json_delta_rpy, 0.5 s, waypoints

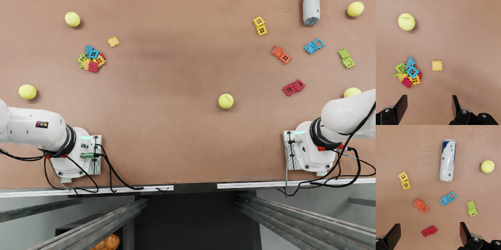R 558 -559 479, -4 0 -100, -2 -100 1, 89. L 526 386 345, -1 1 -100, 45 -89 -1, 70. Camera -168 23 1052, 22 -1 -97, -3 -100 0

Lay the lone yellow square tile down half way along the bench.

{"left": {"position": {"x": -7.4, "y": 0.4, "z": -220.8}, "rotation": {"roll": -0.5, "pitch": -0.5, "yaw": 2.0}}}
